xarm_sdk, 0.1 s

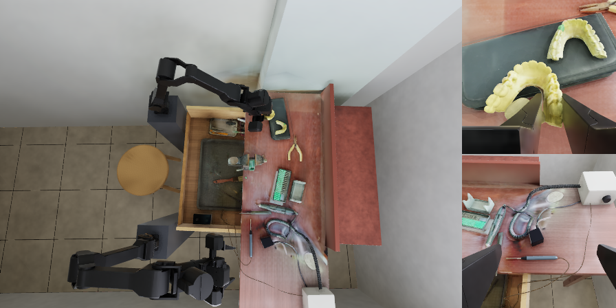R 351 -313 282, 76 -1 -65, 0 -100 1, 86. L 496 259 55, 63 -6 -77, -13 -99 -3, 12. Camera 346 -103 1041, -1 18 -98, 100 2 0
right.set_servo_cartesian([350.6, -313.0, 281.8, 179.5, -49.5, 0.1])
right.set_gripper_position(847)
left.set_servo_cartesian([496.3, 259.0, 55.3, -177.8, -39.5, -8.9])
left.set_gripper_position(123)

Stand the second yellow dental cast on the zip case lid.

right.set_servo_cartesian([350.6, -313.0, 281.9, 179.5, -49.5, 0.2])
right.set_gripper_position(850)
left.set_servo_cartesian([544.0, 294.2, 53.3, -179.9, -44.5, -5.4])
left.set_gripper_position(0)
